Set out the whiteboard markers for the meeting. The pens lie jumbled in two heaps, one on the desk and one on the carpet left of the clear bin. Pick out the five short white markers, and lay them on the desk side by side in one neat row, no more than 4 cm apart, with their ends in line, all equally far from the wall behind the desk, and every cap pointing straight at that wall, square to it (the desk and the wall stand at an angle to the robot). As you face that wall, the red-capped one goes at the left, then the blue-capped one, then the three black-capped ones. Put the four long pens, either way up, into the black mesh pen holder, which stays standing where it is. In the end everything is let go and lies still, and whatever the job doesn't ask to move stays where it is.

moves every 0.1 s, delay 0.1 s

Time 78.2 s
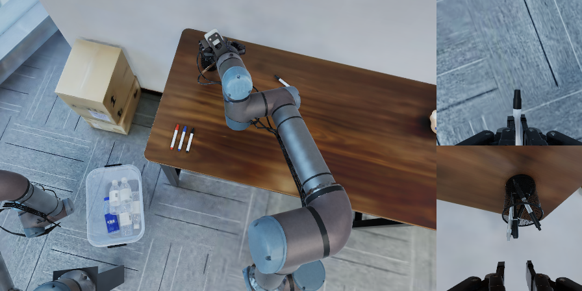C572 R507724413488555582401500485029 L296927288499600500555500583009

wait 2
R507504500497498499493 L503491501
R515508499493495499493 L506480502500501499491
R536519497484488496493 L516454504500503499491
R554528496476482494490 L525432506500504499491
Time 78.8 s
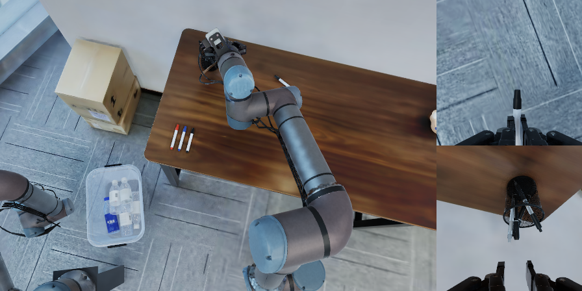C572 R509725413486558580402500483026 L297924288499600500556500583009

R573537494468476491500 L535415508500506500491
R586542492463472489500 L542404509500508500491
R594545490461470486500 L549400510500510500491
R599546489460468483500 L553399510500511500491
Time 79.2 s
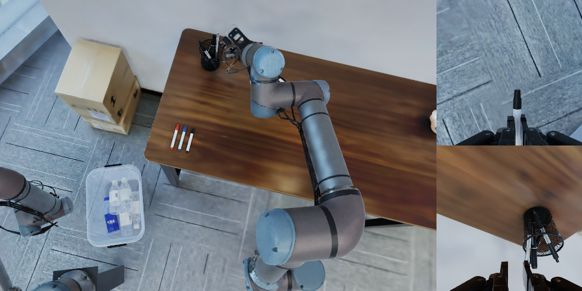C572 R524733413479576561406502466020 L304906290500600500559500580009

R601549489461468480500 L558400510500512500491
R602549489461467478500 L561401511499513500491
R595545489465470477500 L564402511499514500491
R588541490469472477500 L565403512499515500491
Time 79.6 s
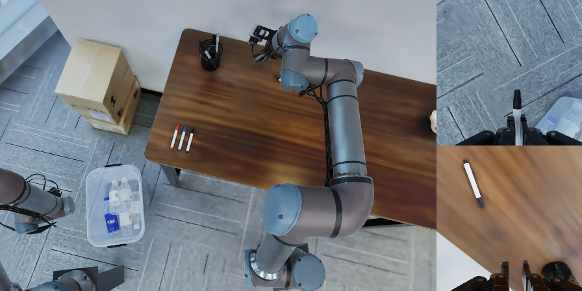C572 R551746411484596524421502439019 L319879294500600500568500573009

R569533491476478481500 L567405512500515500491
R553525493482483485500 L568406512500516500491
R534517495489489491500 L570407513500517500491
R520511497493493495500 L571408513500517500491
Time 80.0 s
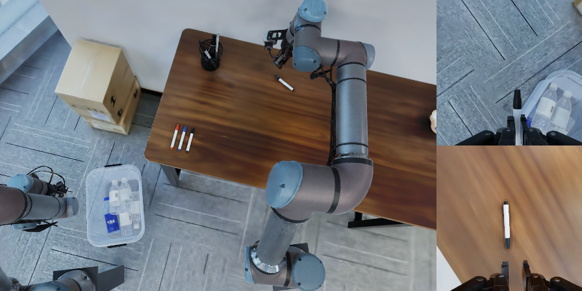C572 R567753409497600504433501426019 L335856298500600500577500564009

R511506499496496497500 L573409513500518500491
R506504499498498499500 L573410513500518500491
R503503500 L574410513500518500491
R502502500 L574410513500518500491
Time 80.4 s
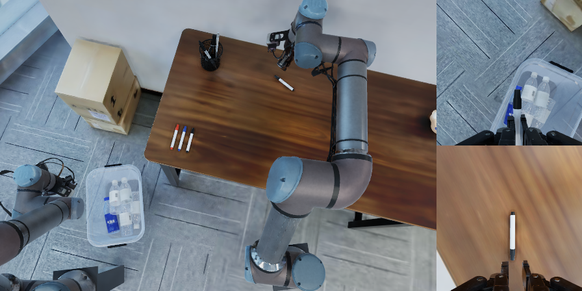C572 R570754409499600501435500424019 L350836301500600500585500553009

R501502500 L574410515500518500491
L574409515500518500491
L576411515500518500491
L578412516500518500491
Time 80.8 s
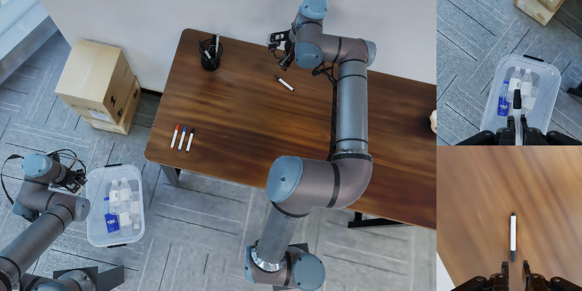C572 R570755409499600500435500424019 L370812306500600500593500538009

L581415516500518500491
L584418517500518500491
L588423518500517500491
L591427519500517500491
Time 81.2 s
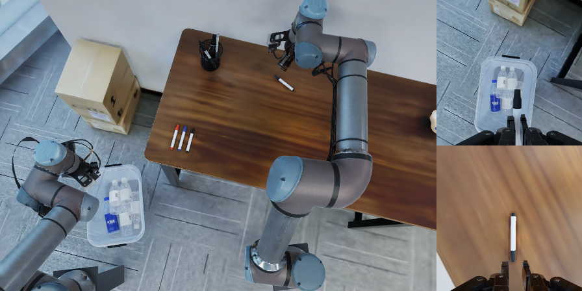C572 R570755409499600500435500424019 L389792311500600500597500523009

L595432519500516500491
L598437520500516500491
L601443521500516500491
L604448521500516500491
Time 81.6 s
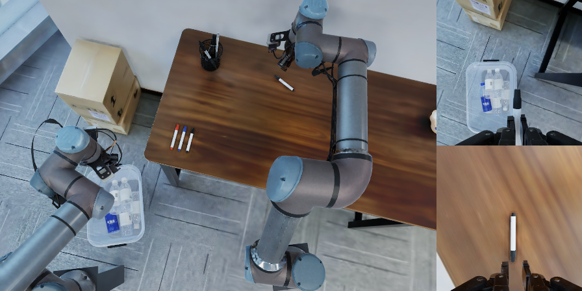C572 R570755409499600500435500424019 L409778315500600500599500511009

L606455522500515500491
L608460522500514500491
L610466523499514500491
L612471524499513500491
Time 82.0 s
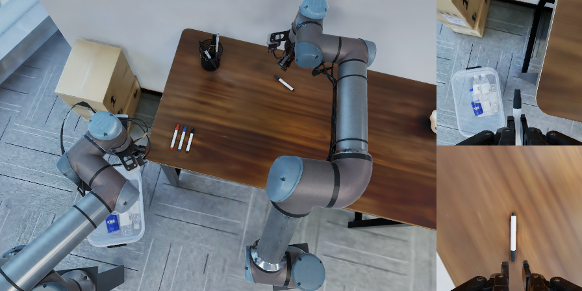C572 R570755409499600500435500424019 L437765322500600500600500497009

L613477524500512501491
L614482524500512501491
L611487523500511501491
L607491522500510500491
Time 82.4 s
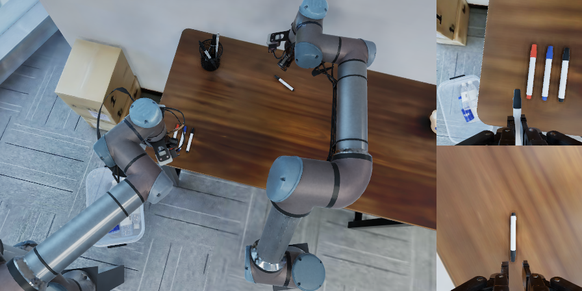C572 R570755409499600500435500424019 L464759329500600499599500487009

L588494518500508500491
L570497514500506500491
L546499509500504500491
L528500505
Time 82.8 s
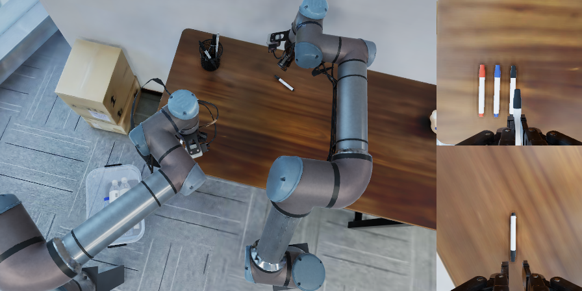C572 R570755409499600501435500424019 L485758333500600499598500481009

L515500503
L508501501
L504501500
L502501500
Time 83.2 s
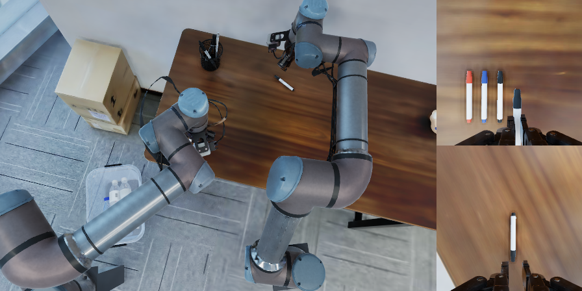C572 R570755409499600501435500424019 L488758334500600500598500479009

hold
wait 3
R503509497 L500508504
R506518494 L501516508
R511537490 L502531514
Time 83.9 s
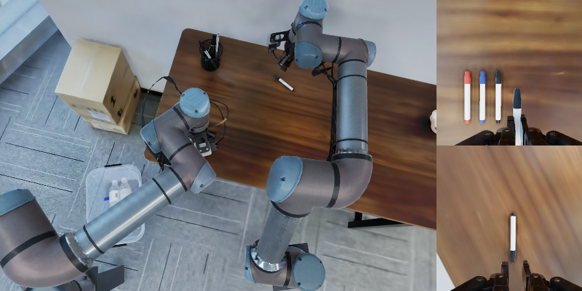C572 R570756409499600500435500424019 L489758334500600500598500479009

R516552487 L502544519
R515555488 L502546517
R513554490 L501545514
R509545493 L501539509
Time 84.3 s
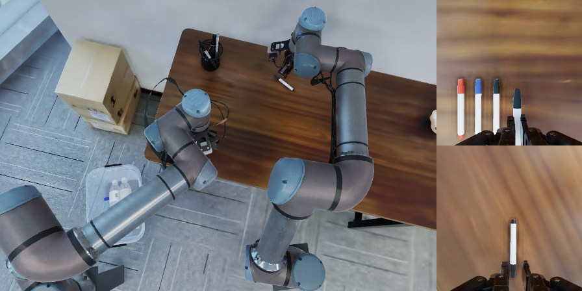C572 R573766406499600500435500424019 L489767338500600499598500479009

R506537496 L500533505
R504527498 L499525503
R502520499 L499518502
R502514500 L499512501
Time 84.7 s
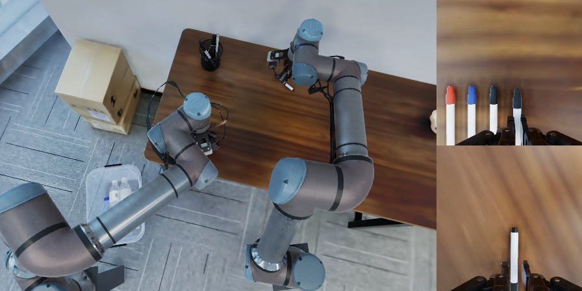C572 R574775405499600501435500424019 L490775339500600499598500479009

R501510500 L499507501
R501506500 L499504501
R501504500 L499503501
R501503500 L499502501
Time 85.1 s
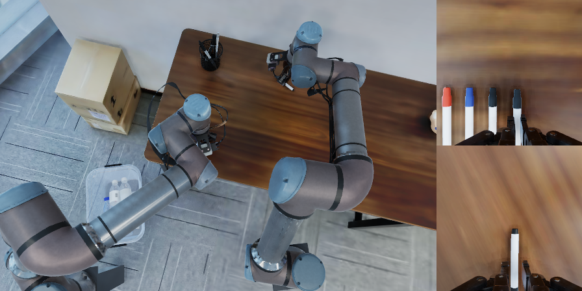C572 R574777405499600501435500424019 L490777339500600499598500479009

R501503500 L499501501
R501502500 L499501500
hold
hold
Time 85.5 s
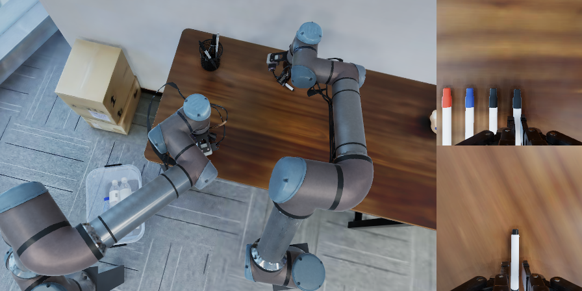C572 R574778405499600501435500424019 L490777339500600499598500479009

hold
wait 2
R500499500500500500481 L500499500500500500514
R500499500500500500481 L500499500500500500507
R500499500500500500481 L500498500500500500507
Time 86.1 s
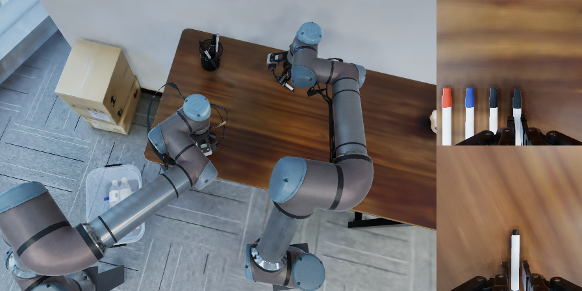C572 R575778405499600500435500424019 L489777339500600499598500479009

L500498500500500500507
R500497500500500500489 L500496500
R500495500500500500490 L500493500
R500489500500500500490 L501483500
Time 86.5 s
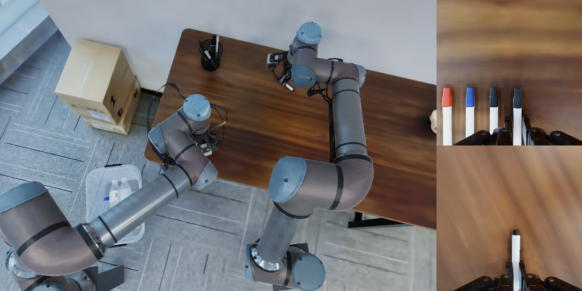C572 R574778405499600500435499424009 L489777339500600499598500479016

R500483500501500500490 L501475500
R500468501 L499456493
R499455502 L497440486
R496441504 L497439482
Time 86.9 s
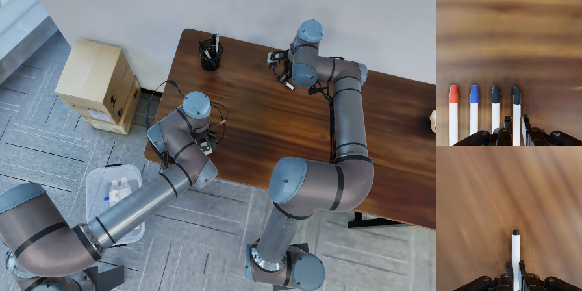C572 R575773405499600500435500424009 L489770339500600499598500479016

R493432506 L497444480
R492438506 L498461485
R492447506500499500490 L499475490
R494464504 L499486494
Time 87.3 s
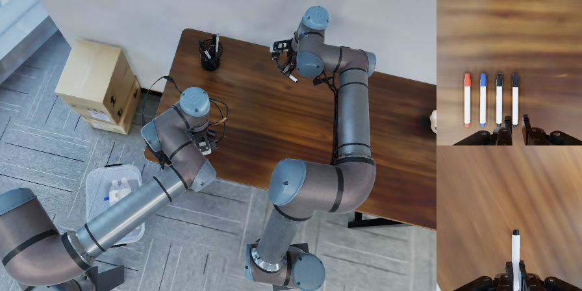C572 R574760406499600501435500424009 L488758335500600499598500479016

R496479502 L500493497
R497490501 L501496498
R498495501 L501498499
R498498501
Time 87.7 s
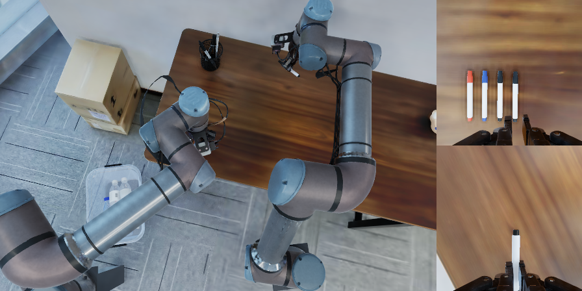C572 R573753407499600501436500424009 L488756334500600499598500479016

hold
hold
hold
hold
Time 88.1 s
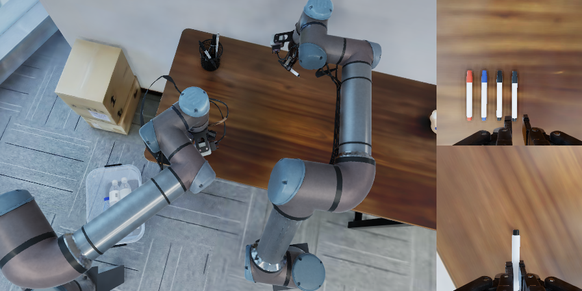C572 R572753407499600501436500423009 L488756334500600499598500479016

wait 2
R492501492500504500490 L489499503500500500540
R483502485500508500490 L479497505500500500540
R461503466500517499490 L453494510500500500540
R442502451500524499490 L429492514500500500540
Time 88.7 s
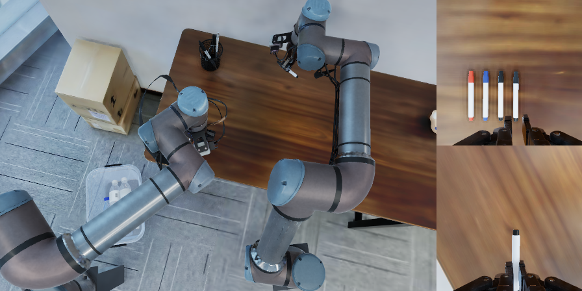C572 R570753405499600500434500425009 L486755334500600500598500479022

R426503437500531499490 L410489518500500500540
R416504428500535500490 L398488520500500500540
R410505423500538500490 L392487520500500500532
R407505420500539500490 L389487521500500500532
